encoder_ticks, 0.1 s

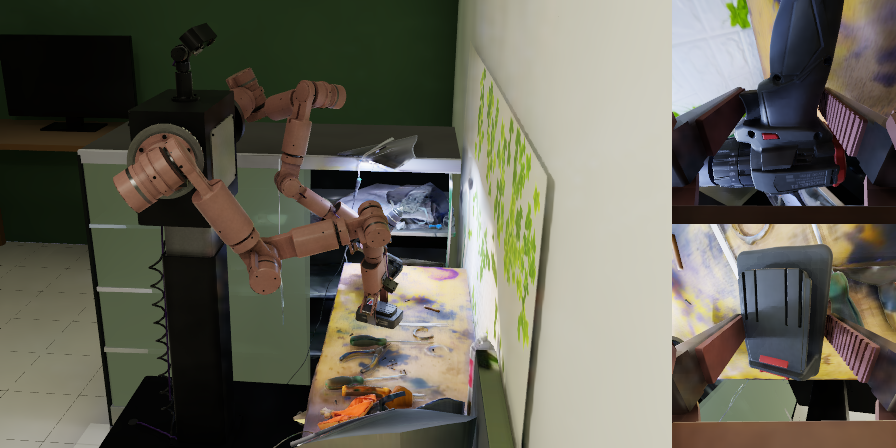R joints -56 105 100 -73 10 95 35, 438 -73 75, 5 36 -93, -34 -87 -35, 69. L joints -26 112 60 -112 -67 65 -68, 429 229 130, 74 29 -61, -66 11 -74, 62. Camera 508 -1776 931, -10 93 -34, 99 10 0
1414,3248,3186,1220,2162,3134,2446,69,1755,3322,2725,776,1281,2785,1275,62

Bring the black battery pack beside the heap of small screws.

1468,3250,3160,1326,2188,3125,2335,40,1755,3322,2725,776,1281,2785,1275,40
